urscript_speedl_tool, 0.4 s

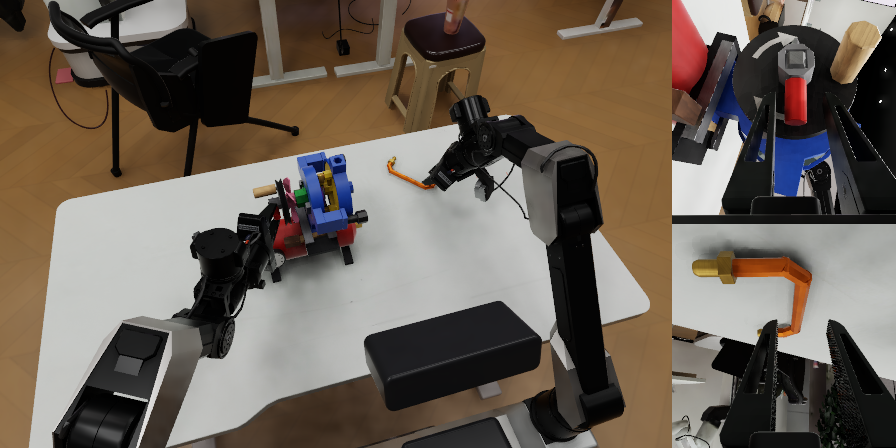R 213 757 654, -40 86 31, -54 5 -84, 29. L -110 624 450, 26 22 94, -7 -97 24, 28. Camera 805, 0 82 57, 100 0 0

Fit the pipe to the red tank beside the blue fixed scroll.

speedl(in_tool([0.000, 0.000, 0.041, 0.00, 0.00, 0.00]), a=5) # right
rq_move(178) # right
speedl(in_tool([0.000, 0.000, 0.000, 0.00, 0.00, 0.00]), a=5) # left
rq_move(178) # left
